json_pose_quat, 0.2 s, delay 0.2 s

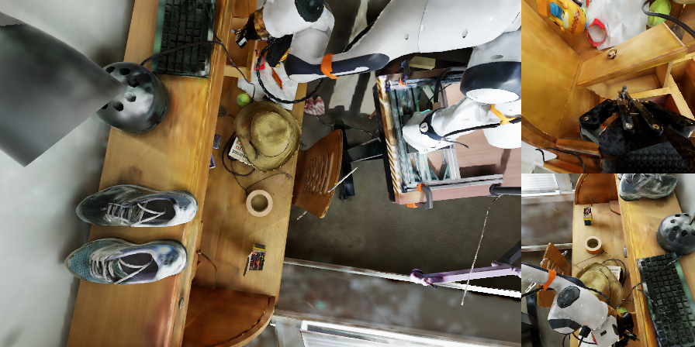R 725 -374 265, 46 -45 -77, 70 72 1, 7. Camera 718 148 944, -1 -6 -100, -99 12 0
{"arm": {"position": [0.725, -0.374, 0.265], "rotation": [0.318, 0.355, 0.870, -0.126], "gripper": 0.007}}

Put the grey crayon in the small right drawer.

{"arm": {"position": [0.743, -0.381, 0.223], "rotation": [0.260, 0.359, 0.890, -0.105], "gripper": 0.000}}
